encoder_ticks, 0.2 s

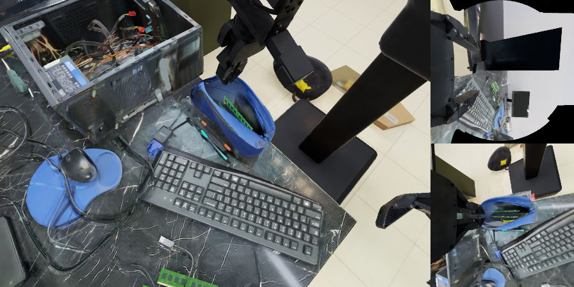R joints 43 -139 -47 -131 -76 74 29, 345 -266 183, -3 -26 -96, 99 -12 1, 11. L joints 46 14 5 -148 14 24 0, 370 217 139, 95 -15 -28, -15 -99 3, 108. Camera 606 -18 565, -31 -32 -90, -75 66 2
2535,464,1516,560,1181,2889,2378,11,2572,2203,2104,367,2202,2317,2047,108

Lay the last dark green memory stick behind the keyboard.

2556,454,1507,567,1154,2892,2340,11,2572,2203,2104,367,2202,2317,2047,108
